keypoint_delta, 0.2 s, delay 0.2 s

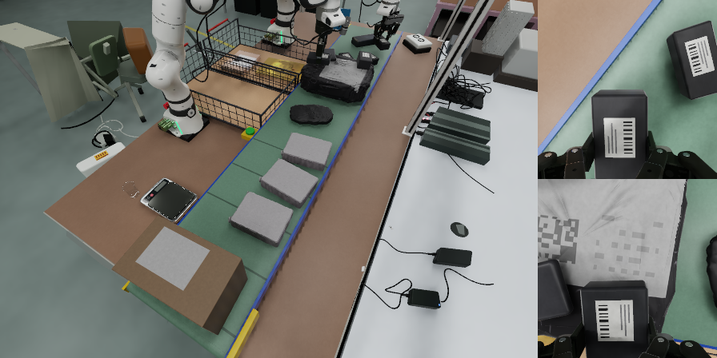R 228 577 1130, 1 100 0, -30 0 -95, 63. L 649 671 1500, 0 100 0, -98 0 -19, 55. Camera 872, -1 80 60, 100 1 0

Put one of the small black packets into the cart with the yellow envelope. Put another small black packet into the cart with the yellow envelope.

R428500554488499469529501541 L410480508539499512459500493
